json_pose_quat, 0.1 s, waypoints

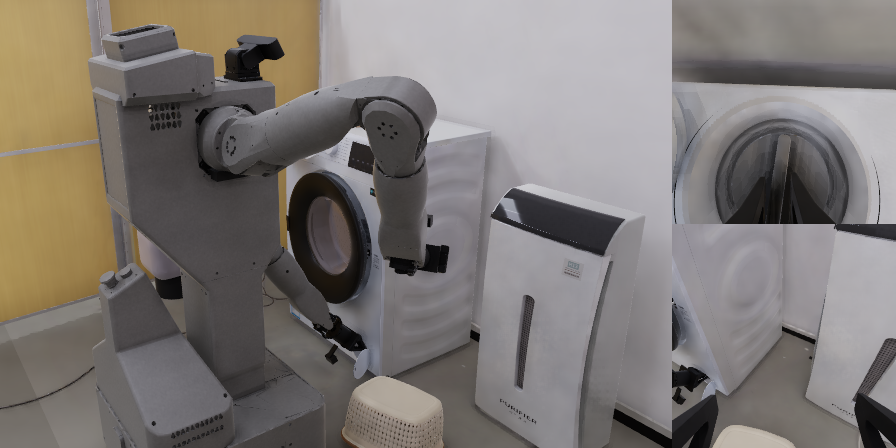R 406 -365 664, 82 46 -34, 49 -87 0, 85. L 585 118 95, 71 -10 -70, 8 99 -6, 15. Camera -671 -1415 1294, 56 75 -34, 80 -60 0
{"right": {"position": [0.406, -0.365, 0.664], "rotation": [0.144, -0.793, -0.208, -0.554], "gripper": 0.085}, "left": {"position": [0.585, 0.118, 0.095], "rotation": [0.386, 0.026, 0.921, -0.045], "gripper": 0.015}}

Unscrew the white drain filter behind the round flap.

{"right": {"rotation": [0.140, -0.794, -0.210, -0.553]}, "left": {"position": [0.588, 0.119, 0.097], "rotation": [0.391, 0.025, 0.919, -0.044], "gripper": 0.016}}
